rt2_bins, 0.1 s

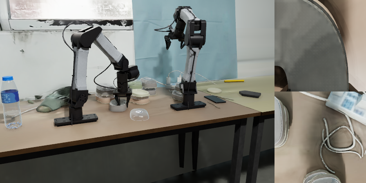R 272 -361 318, 49 -3 -87, -3 -100 2, 98. L 118 36 19, 13 -7 -99, -38 -92 1, 40. Camera -1132 434 429, 90 -35 -25, -36 -93 0

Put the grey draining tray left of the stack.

0 128 128 128 128 128 128 0 128 128 128 128 128 128 164
